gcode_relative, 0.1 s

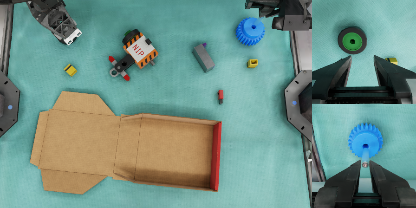R 232 -297 121, 0 0 -100, -1 100 0, 12. L 203 248 84, 6 -3 -100, -71 -70 -2, 34. Camera -160 13 786, 22 -2 -98, -1 -100 2

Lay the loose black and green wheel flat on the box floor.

T1 G91 G1 X0.0 Y0.0 Z0.0 A0.0 B0.0 C0.0 S0.0
T2 G91 G1 X2.2 Y2.0 Z0.4 A0.1 B0.4 C0.3 S33.6
